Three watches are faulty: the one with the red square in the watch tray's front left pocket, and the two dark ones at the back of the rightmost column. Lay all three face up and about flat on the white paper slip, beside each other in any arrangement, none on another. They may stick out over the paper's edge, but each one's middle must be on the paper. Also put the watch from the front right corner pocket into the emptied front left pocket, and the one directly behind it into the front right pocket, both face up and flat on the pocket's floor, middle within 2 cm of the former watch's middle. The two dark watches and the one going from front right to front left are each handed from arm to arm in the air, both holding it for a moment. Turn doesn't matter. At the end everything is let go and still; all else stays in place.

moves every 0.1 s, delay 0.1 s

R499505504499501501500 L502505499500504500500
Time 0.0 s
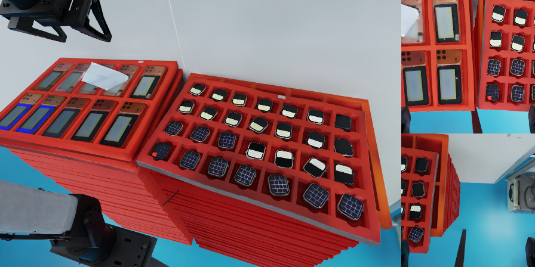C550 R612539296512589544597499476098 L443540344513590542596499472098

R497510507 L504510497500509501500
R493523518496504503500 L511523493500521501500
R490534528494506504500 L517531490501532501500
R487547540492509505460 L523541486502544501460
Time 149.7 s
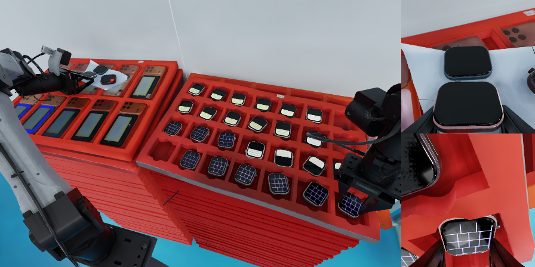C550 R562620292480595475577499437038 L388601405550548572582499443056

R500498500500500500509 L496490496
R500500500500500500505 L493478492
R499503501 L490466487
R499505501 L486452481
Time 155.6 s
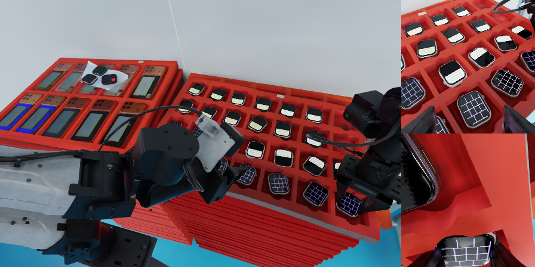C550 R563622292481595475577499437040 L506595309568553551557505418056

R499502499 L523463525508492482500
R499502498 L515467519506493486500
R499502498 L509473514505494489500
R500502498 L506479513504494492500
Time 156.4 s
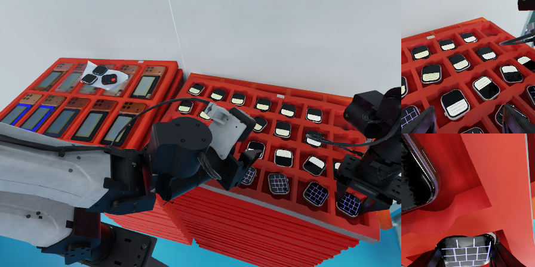C550 R563622292481595475577499437040 L513588315571540559564501423056

R499502498 L501496504
R500502499
R500502498 L499502500
R499502498
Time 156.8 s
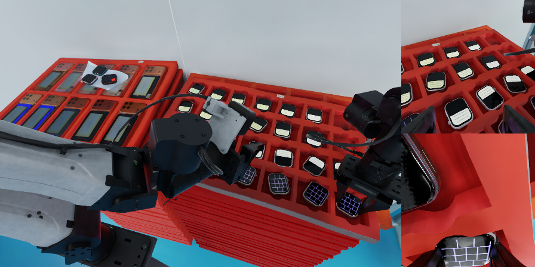C550 R563622292481595475577499437040 L513586316570538560565501424056

R500502498 L500502499
R499502498 L500501499
R499502498 L500501499
R500502498 L500502499
R500502498
R499502498
R499502498
R500502498
R500502498
R499502498
R499502498
R499494499
R499485500
R499475500
R499464500
R499457501
R499455501
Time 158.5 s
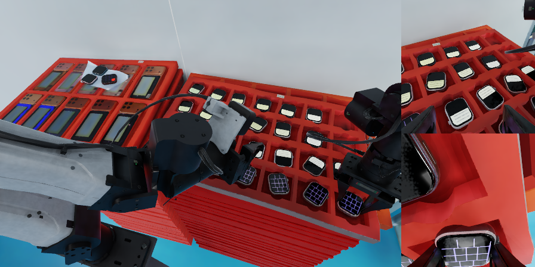C550 R563618293481595475577498437040 L513587316570538560565501424056

R495463503501501500490
R490470504500502499490
R476471514502503497490
R464468525503505496490
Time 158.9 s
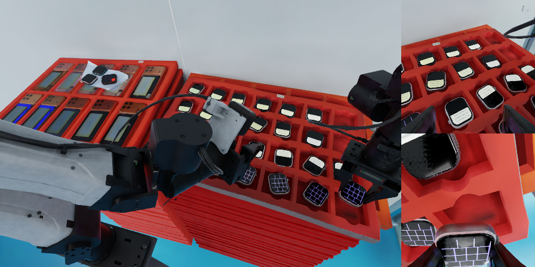C550 R561612295481595476577499436040 L513587316570538560565501424056

R452465537505507494490
R447466541504510492490
R446466541503512491490
R447465540503514490490
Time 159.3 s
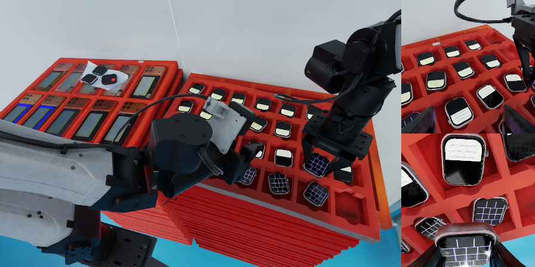C550 R541602311484598487576503435040 L513587316570538560565501424056

R454467535503514490490
R462469529502513489490
R477476516499511490490
R489482507498509491490
